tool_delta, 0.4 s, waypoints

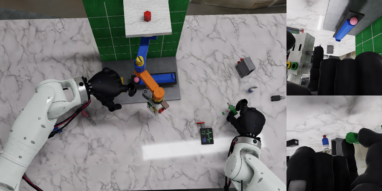R 330 1067 272, -48 65 59, -73 6 -68, 13, tips -11 -144 194, 1 -154 181, -30 -137 94, -13 -136 82, 2 -128 80. L -65 962 280, 42 82 -38, 66 1 75, 40, tips -40 141 189, -28 182 185, -29 139 86, -18 136 76, 1 130 70. Camera 1124, 0 96 29, 100 0 0

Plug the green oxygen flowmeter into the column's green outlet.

R500500500500500500487i500500500 L496538486499486501496t501501499i501498499
